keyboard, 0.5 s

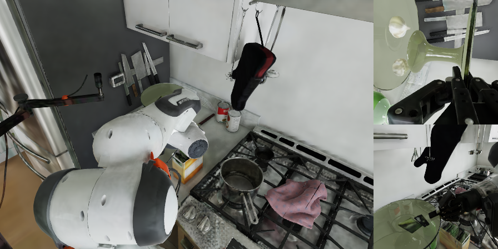R -57 596 828, -29 24 92, -9 -97 23, 6. Camera 892, 1 63 78, 100 -2 0

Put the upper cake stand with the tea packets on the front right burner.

> d19 r1 s52 x6
